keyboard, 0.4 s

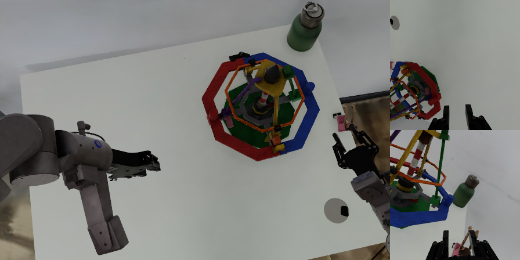R 340 859 272, -32 15 93, 79 -50 35, 33. L -88 737 165, 46 89 9, -86 46 -21, 25. Camera 960, 0 95 31, 100 0 0

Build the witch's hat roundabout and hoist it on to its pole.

R> d28 f25 s8 k14 e10 j17
